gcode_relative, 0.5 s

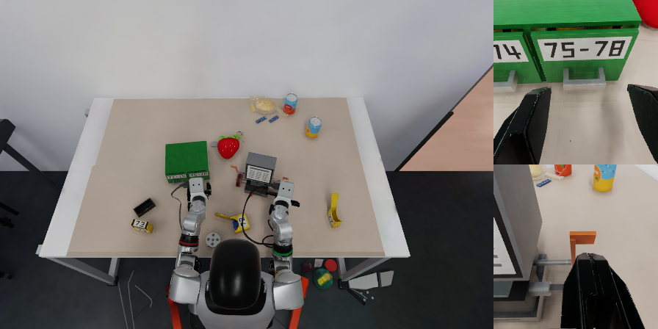R 392 -156 123, 93 -18 -33, -20 -98 0, 0. L 412 177 53, 88 14 -45, 16 -99 1, 58. Camera -108 -15 1107, 51 1 -86, 5 -100 2

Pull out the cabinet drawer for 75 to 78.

T1 G91 G1 X0.0 Y0.0 Z0.0 A0.0 B0.0 C0.0 S0.2
T2 G91 G1 X-0.1 Y0.2 Z0.0 A0.0 B0.0 C0.0 S58.6
